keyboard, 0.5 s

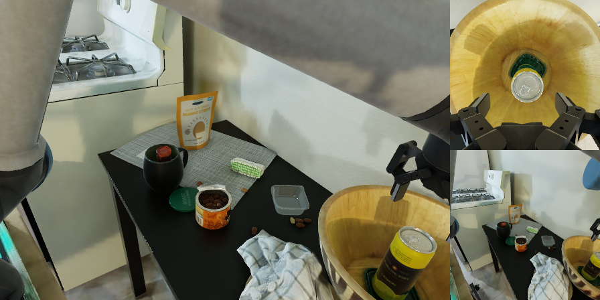R 323 307 317, 8 100 4, 42 0 -91, 85. Camera 524, 3 54 84, 100 -5 0

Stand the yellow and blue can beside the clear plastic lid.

> d5 f59 s1 i1 l2
